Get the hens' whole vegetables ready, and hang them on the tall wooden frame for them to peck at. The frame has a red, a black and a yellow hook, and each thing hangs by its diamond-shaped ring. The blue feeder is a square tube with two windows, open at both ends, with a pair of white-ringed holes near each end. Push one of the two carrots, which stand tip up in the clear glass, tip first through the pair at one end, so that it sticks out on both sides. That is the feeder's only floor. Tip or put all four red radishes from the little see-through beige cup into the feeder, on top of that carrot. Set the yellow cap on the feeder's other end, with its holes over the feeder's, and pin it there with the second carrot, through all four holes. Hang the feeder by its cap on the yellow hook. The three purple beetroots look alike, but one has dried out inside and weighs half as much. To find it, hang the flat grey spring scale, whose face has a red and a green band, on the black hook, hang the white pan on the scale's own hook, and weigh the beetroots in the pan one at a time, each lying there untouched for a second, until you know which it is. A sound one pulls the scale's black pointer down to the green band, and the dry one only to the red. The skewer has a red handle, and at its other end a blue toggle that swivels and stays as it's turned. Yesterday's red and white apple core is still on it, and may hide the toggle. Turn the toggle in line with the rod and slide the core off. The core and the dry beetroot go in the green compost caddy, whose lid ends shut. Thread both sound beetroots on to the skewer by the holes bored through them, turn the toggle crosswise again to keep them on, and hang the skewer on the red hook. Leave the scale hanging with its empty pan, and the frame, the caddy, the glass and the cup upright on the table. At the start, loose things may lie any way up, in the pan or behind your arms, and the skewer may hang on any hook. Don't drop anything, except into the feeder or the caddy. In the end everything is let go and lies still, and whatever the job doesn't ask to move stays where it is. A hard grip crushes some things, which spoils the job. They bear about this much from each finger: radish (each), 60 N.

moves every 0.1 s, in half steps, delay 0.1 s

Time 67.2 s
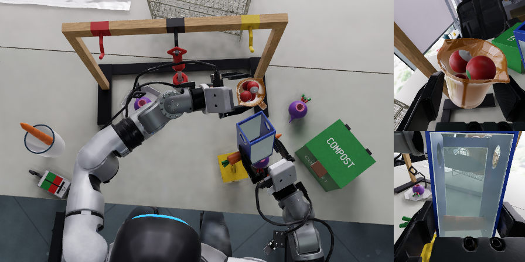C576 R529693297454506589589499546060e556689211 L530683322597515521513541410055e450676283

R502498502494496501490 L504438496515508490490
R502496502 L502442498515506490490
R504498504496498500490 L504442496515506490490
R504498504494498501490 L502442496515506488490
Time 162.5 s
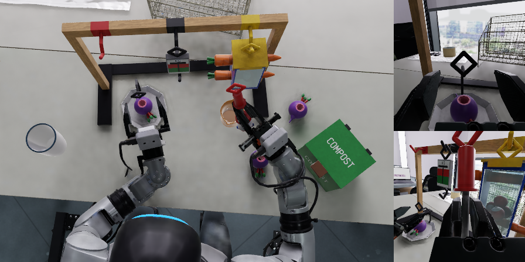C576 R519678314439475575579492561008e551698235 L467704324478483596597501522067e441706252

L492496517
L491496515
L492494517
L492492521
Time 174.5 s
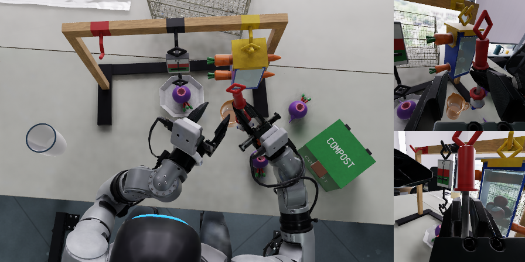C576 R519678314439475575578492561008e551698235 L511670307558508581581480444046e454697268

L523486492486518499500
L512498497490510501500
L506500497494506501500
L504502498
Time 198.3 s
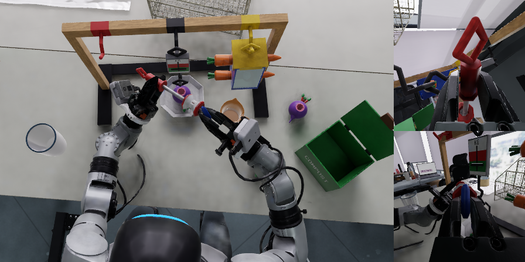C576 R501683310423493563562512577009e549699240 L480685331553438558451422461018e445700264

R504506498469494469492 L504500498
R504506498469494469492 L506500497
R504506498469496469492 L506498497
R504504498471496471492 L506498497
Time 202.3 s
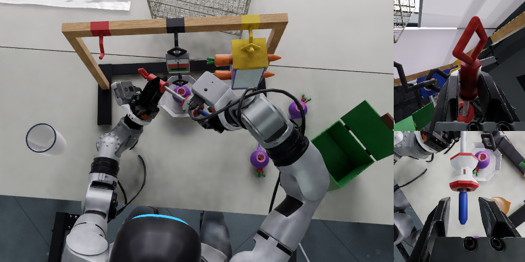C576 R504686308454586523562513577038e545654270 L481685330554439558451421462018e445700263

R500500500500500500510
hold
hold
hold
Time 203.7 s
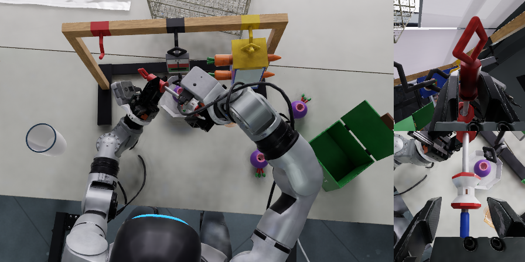C576 R499687311454586523562512578057e541652272 L481685330554439558451421462018e445701263

R489508507
R485506510
R489504511
R493504511e492484501
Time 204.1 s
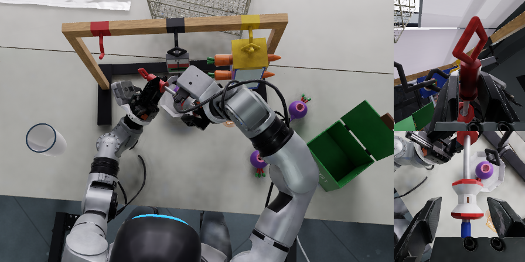C576 R497688312453586522562514578057e540652273 L481685330554439558451421462018e445701263

R495502513e494482499
R494504505
R498506502
hold
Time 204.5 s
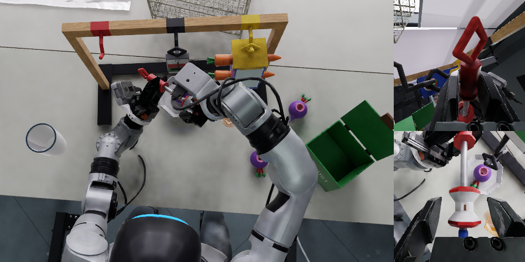C576 R496689314454586523562513578057e539649273 L481685330554439558451421462018e445701263

hold
R500502500498500500460
R500502500500500500460
R500500502500500500460
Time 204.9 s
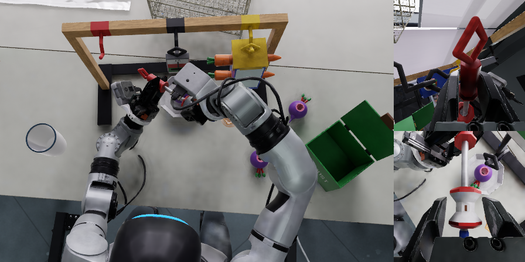C576 R496689314454586522562513577038e539649273 L480685330554439558451421462018e445701263

R500500502500500500468
R500500500500500500468
R500500502500500500468
hold
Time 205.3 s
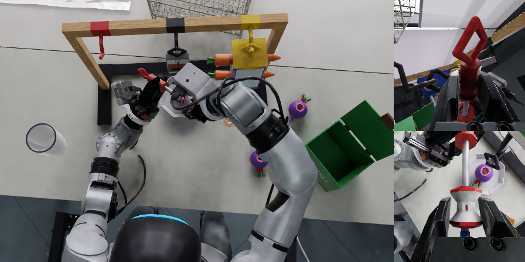C576 R495689313454586522562514577033e538650273 L480685330554439558451421462018e445701263

hold
hold
hold
R504498498
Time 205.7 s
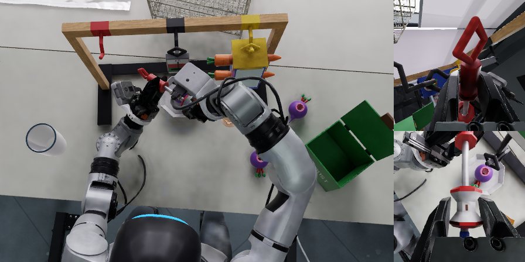C576 R495689314454586522562514577033e539649273 L480685330554439558451421462018e445701263

R506496495
R515494486
R520492480
R527490473
R531492469
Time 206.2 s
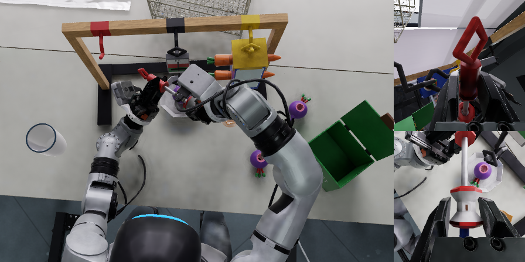C576 R498687312454586523562513577033e541649271 L481685330554439558451421462018e445701263

R535492466e541486470
R533494464e539484466
R532496462
R530496463
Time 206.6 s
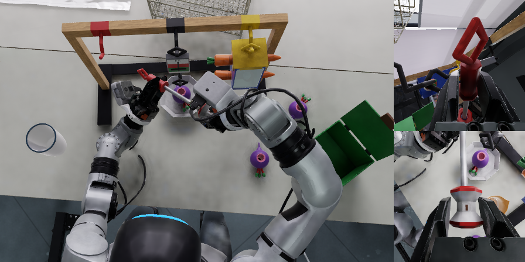C576 R505685307454586524563512577033e548647266 L480685330554439558451421462018e445701263

R532494462
R532494461
R540492460498500500490
R550492461498504500490
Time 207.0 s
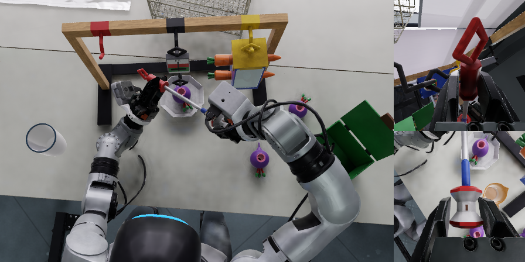C576 R512683302454586524563513577033e554645260 L480685330554439558451421462018e445701263

R563492465498510498490
R569492469498512496490
R556496476498510496490
R560496482498514496490
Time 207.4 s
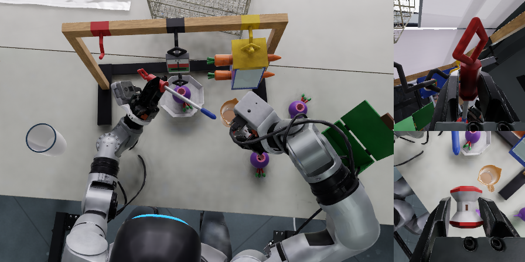C576 R523681296456586527568512572033e560645251 L480685330554439558451421462018e445701263

R569496485498520496490
R577496486500524496490
R577500486502526496490
R579504488501526494490
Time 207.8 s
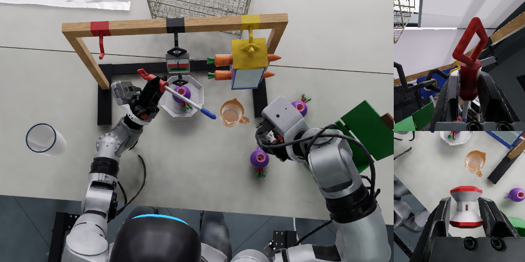C576 R535679294461586533577510563033e562644243 L480685330554439558451421462018e445701263

R576506492502526496490
R578514494504526496490
R582518496508530497490
R574520496508528497490
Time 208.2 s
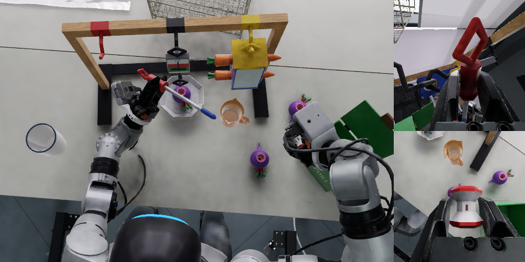C576 R549679292470585542586506550033e564645236 L480685330554439558451421462018e445701263

R570526501510528497490
R568534501512528501490
R558534500510526503490
R555540502515524505490
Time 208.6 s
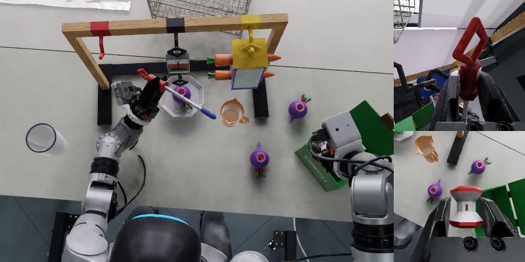C576 R562683292480582553594501534033e564646229 L480685330554439558451421462018e445701263

R557548502517526504490
R554548500515524505490
R544548501515520505490
R538548500513518505490
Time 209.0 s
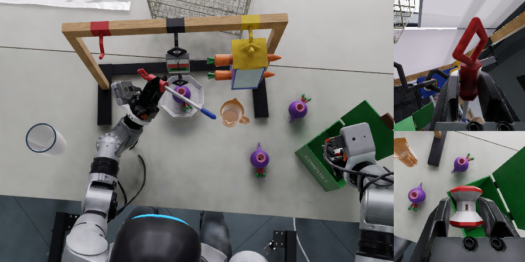C576 R571690292487577563598499521033e564647224 L480685330554439558451421462018e445701263

R536546498511518505490
R528534497506514503490
R522532496504510504490
R514530497502508504490
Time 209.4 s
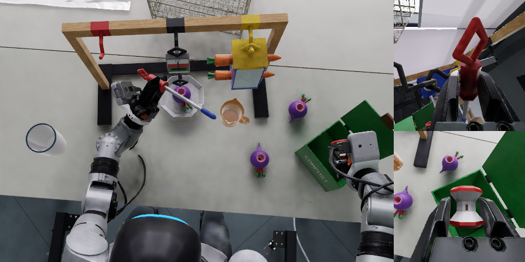C576 R577697293491572569599499513033e564647224 L480685330554439558451421462018e445701263

R514528495502508502490
R512524495500508502490
R512524495500506502490
R509520493
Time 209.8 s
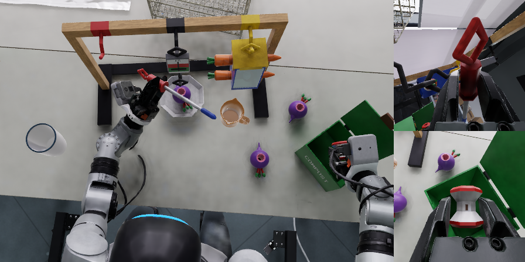C576 R578701293493571570599499511033e564648224 L480685330554439558451421462018e445701263

R507520493
R505520493
R505518493
R505512493
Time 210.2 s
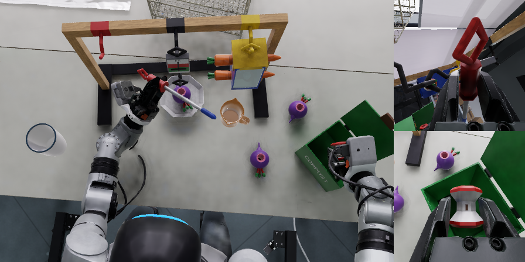C576 R578703293493570571599499511033e564648225 L480685330554439558451421462018e445701263

R507510491
R505510491498504502520
R505508491498504502520
R505508493496504502516
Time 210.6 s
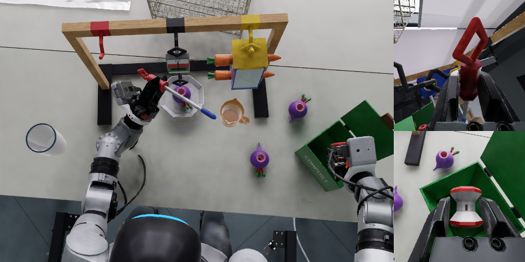C576 R578703293493570571599500510042e565648225 L480685330554439558451421462018e445701263

R503506494
R504504496
hold
hold
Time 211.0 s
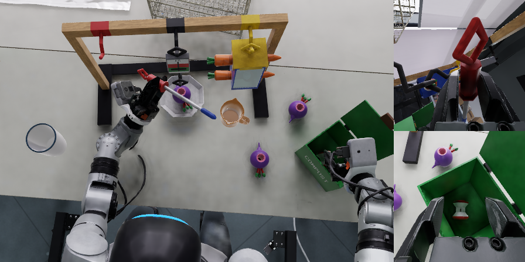C576 R579704292493571570600500509051e564648225 L480685330554439558451421462018e445701263

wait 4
R500492498
R500484496
R494474501
R487470507500496502500
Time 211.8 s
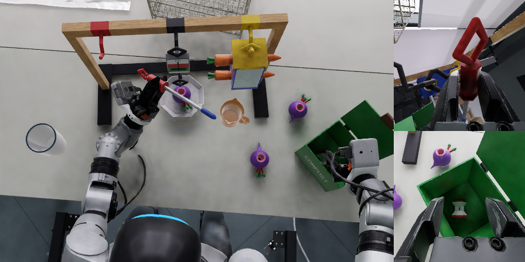C576 R579703292494571570600501507051e564648225 L480685330554439558451421462018e445701263

R472472523500492504508
R461476534501490506508
R446486546503488508510
R437492553503490510506
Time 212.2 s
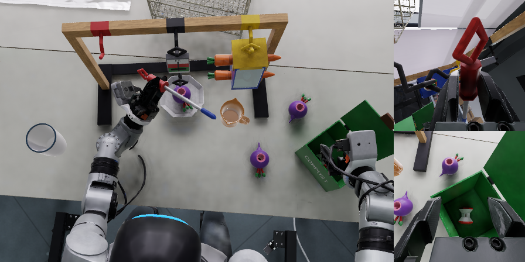C576 R575698296490571570599503511059e564648226 L480685330554439558451421462018e445701263

R444496544503492508500
R440496538503492508506 Le512502501
R431498537505492508506 Le512502501
R425498538507490507500
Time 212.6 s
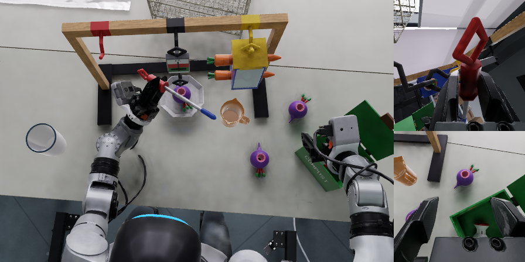C576 R565699303483570570598508516066e565649231 L480685330554439558451421462018e445701263

R423496532509492507506
R418496527509494505506
R416498523509494505500
R413500517511494505506
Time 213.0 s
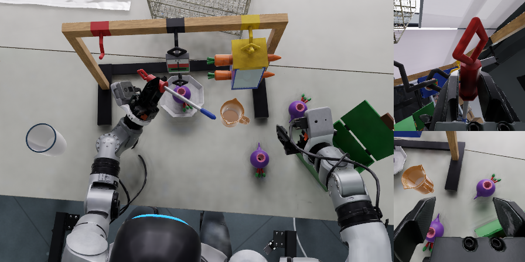C576 R552700308478567571597511520073e565650235 L480685330554439558451421462018e446701263

R413500513511496505505
R412502509511496505500
R412504507510498503500 L494496501502498498490
R412504507512500501500 L488494501
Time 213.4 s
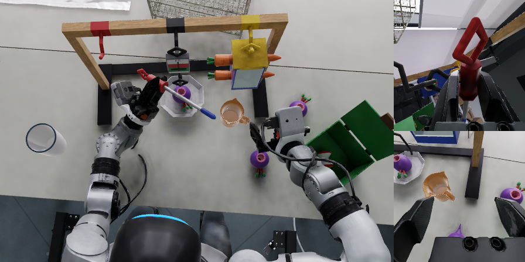C576 R538701310476563574597512522078e565651240 L480685330554439558451421462018e446701263

R414506507512500501500 L482494500500494498490
R416506509514502501500 L468490499500490496490
R419508510514504499500e485548554 L454488501499486494490
R423506510516504496500e481554554 L452488501499486494490
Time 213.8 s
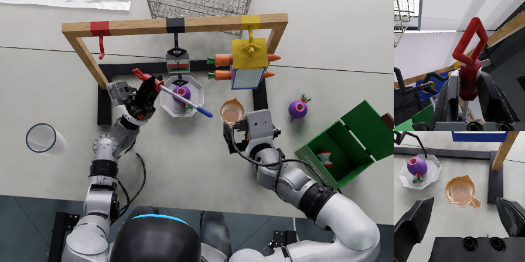C576 R523705310477560577597511521078e563656248 L477684330551438560452422460018e445702262

R423500516520504496500 L440484502500484496490
R422492526523504494500 L428482503500480496490
R426502522519504494500 L424482504500480496490e496508484
R435508529517506492500 L422480504500478498490e499506488
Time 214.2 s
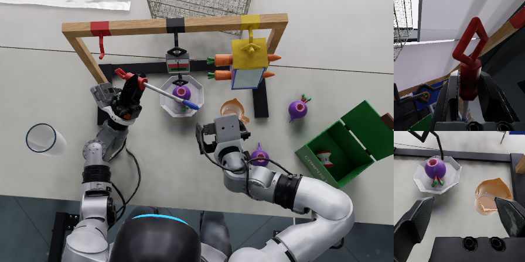C576 R508708312480555581598508519078e557666259 L467681331544437565454423456018e443703259

R435512533517508492500 L416482507498478502490
R443510532517506492500e439550536 L428486505498480504490
R458508537516506494500e448540523 L436486505500484502490
R470502541514504495500 L448488503500486502490
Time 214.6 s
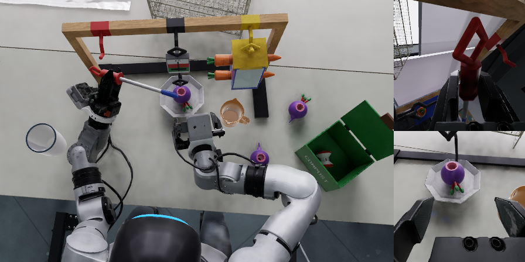C576 R497713316485551585599503515078e546675267 L455678332536438569461422451018e442703258

R470496541514502495500 L454490505500488502490e498498504
R475494531512500497500 L466494503500490500490e505498506
R481490528510498497500 L474496503498494502490
R485488526510496499500 L482502504496496502490
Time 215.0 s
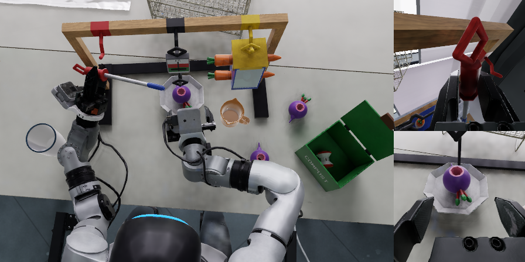C576 R493716322490549587599500512078e540679270 L448676333532437571465422448018e441703259

R484488524508496499500 L488498503
R484490522508496499500 L486494501500496502490
R482488520508494499500 L488496501
R484486520508494499500 L490496501
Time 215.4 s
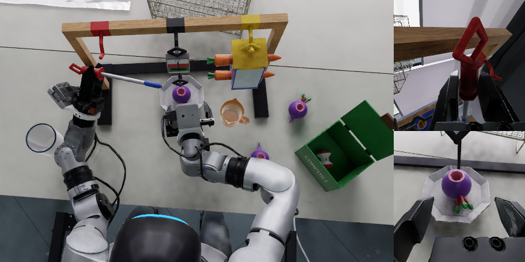C576 R493717325491548587599500511078e538679270 L446676333531439573466421448018e441703259

R484486520506494499500 L492496501e507498507
R486486516506494499500 L494498501e509498507
R485484510506496501500e494504501 L498504500
R486484505506496501500e498504500 L500508500
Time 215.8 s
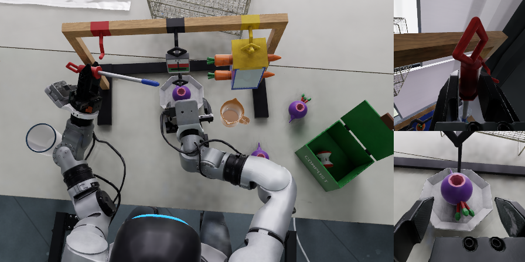C576 R493718327491548587599499511078e537679271 L445674334531438572467422447018e442702260

R486482505506494501500 L502506500
R486482505506494499500 L500504500
R486482503506494499500
R490486503506496499500
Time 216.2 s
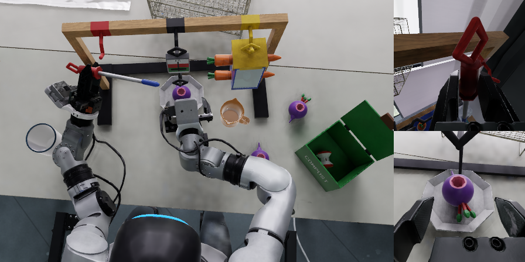C576 R492717328490547588599500512078e537680271 L445675334531439573467422448018e442702260

R492490501
R494494501
R494496501
hold
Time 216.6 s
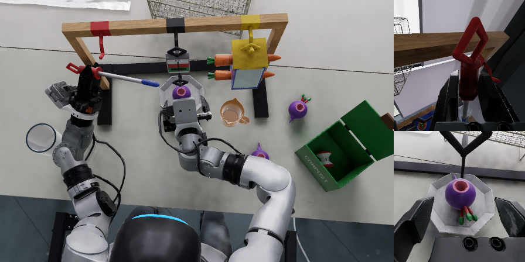C576 R491716328489546588599499513078e536680271 L445675334531439573467421448018e442702260

hold
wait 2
R500502502
R500502504
R501506508
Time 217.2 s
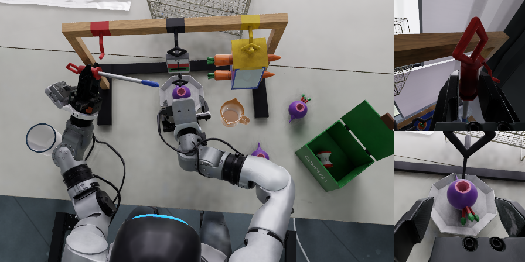C576 R490716328488545588599499513078e536680271 L445675334531439573467421448018e442702260

R499510510
R498514516
R498518520
R501514514
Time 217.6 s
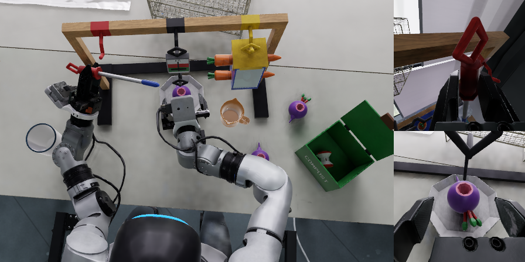C576 R490717330488545588599500514078e535680271 L445675334531439573467421448018e442702260

R503512512
R501514510
R501516512
R501516512
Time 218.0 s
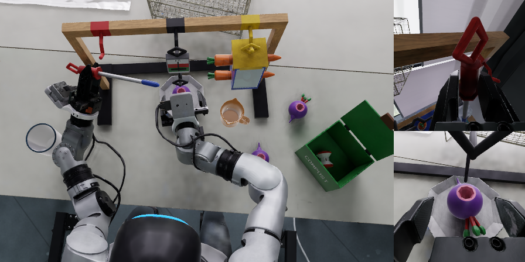C576 R489718332488545588599500514078e533681272 L445675334531439573467421448018e442702260

R501516512
R503514508
R505512506
R502510504
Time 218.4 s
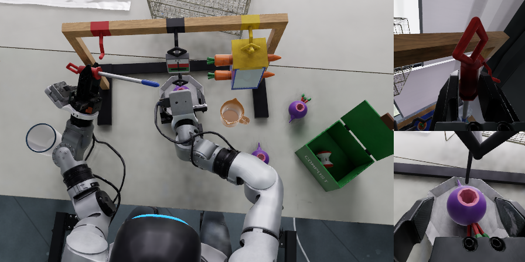C576 R489720334488545589599500513078e530682272 L445675334531439573467421448018e442702260

R502510500
R502508500
R502508498
R504508498
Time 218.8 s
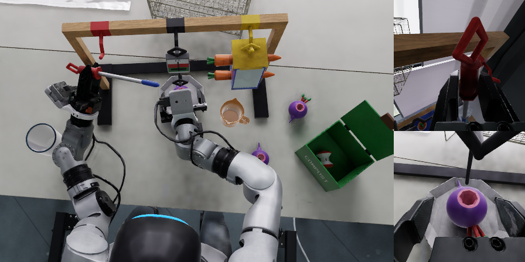C576 R489720335488545589599500513078e530682272 L445675334531439573467421448018e442702260

R502508498498500500460
R502506498498500500460
R502504498500500500460
R502502498500500500460
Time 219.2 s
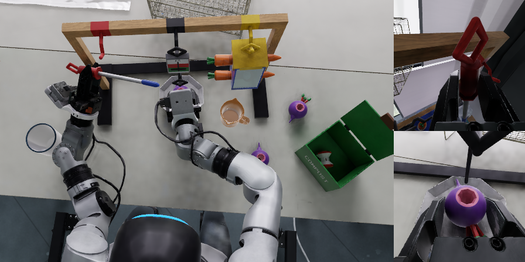C576 R489721335488545588599500513048e530682272 L445675334531439573467421448018e442702260

R502502500500500500460
R500500500500500500460
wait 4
R500494500
R500490500
R498478500
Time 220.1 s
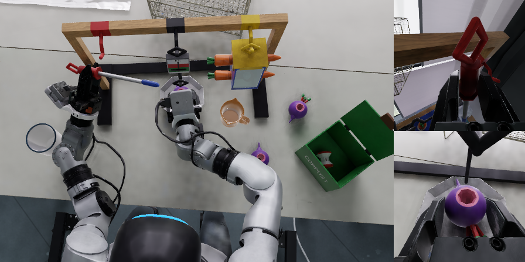C576 R489721335488545588599500514048e530682272 L445675334531439573467421448018e442702260

R498468502
R498456500
R496452498
R497452490
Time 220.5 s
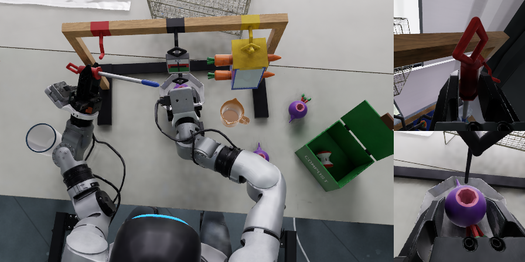C576 R489716335488545588599499514048e532679272 L445675334531439573467421448018e442702260

R496456482
R500464464e525500491
R501468450e529508485
R501472434
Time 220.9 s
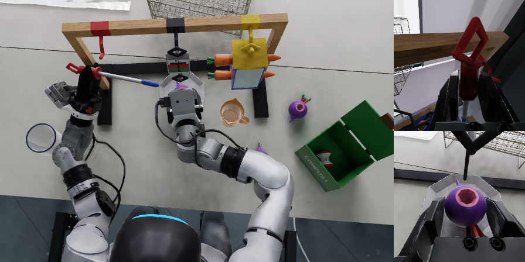C576 R490711330489547588599499513048e536677272 L445675334531439573467421448018e442702260

R503472427506498501490
R503474431510494503490
R504472439515492505490
R504466457522486504490
